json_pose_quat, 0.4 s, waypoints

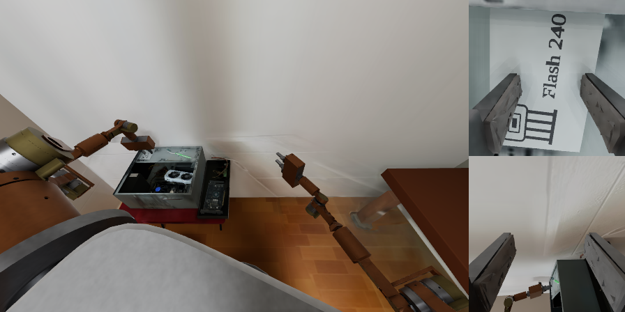R 704 41 277, 64 76 -10, -4 -10 -99, 44. L 538 850 183, 20 10 -97, 43 -90 -1, 37. Base. Head 23 49. Camera 114 22 919, 60 28 -74, 38 -92 -4
{"right": {"position": [0.704, 0.041, 0.277], "rotation": [0.626, -0.701, 0.241, -0.242], "gripper": 0.044}, "left": {"position": [0.538, 0.850, 0.183], "rotation": [0.028, -0.970, -0.217, -0.109], "gripper": 0.037}, "base": [0.000, 0.000, 0.000], "head": [0.398, 0.852]}

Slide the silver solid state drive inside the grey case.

{"right": {"rotation": [0.625, -0.702, 0.238, -0.244]}, "left": {"position": [0.542, 0.837, 0.182], "rotation": [0.031, -0.966, -0.232, -0.109]}, "head": [0.396, 0.848]}
